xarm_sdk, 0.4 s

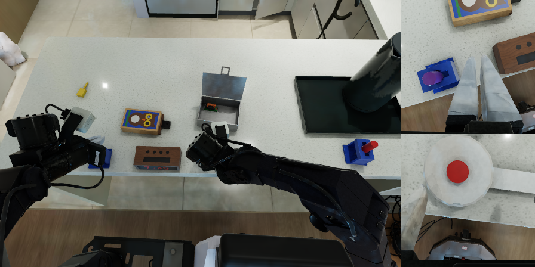R 308 36 69, 51 8 -86, 16 -99 0, 97. L 289 338 172, 64 -18 -74, -28 -96 -1, 3. Camera 72 74 691, 43 2 -90, 4 -100 0
right.set_servo_cartesian([307.6, 35.5, 68.7, -179.9, -31.1, 9.3])
right.set_gripper_position(841)
left.set_servo_cartesian([288.7, 338.4, 172.0, -179.4, -42.0, -16.5])
left.set_gripper_position(28)

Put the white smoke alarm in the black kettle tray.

right.set_servo_cartesian([305.3, 55.7, 76.9, -179.5, -30.5, 3.4])
right.set_gripper_position(849)
left.set_servo_cartesian([288.7, 338.5, 172.2, -179.3, -42.0, -16.5])
left.set_gripper_position(21)
